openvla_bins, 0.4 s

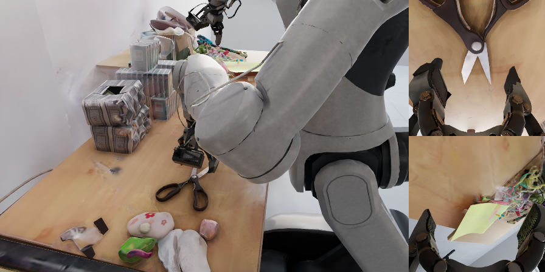R 21 -414 1182, -19 62 76, -54 -71 45, 116. L -16 80 772, 0 87 50, -94 -17 30, 78. Camera 484, 1 -87 -50

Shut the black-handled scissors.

128 128 128 128 128 128 246 128 133 132 128 128 129 155
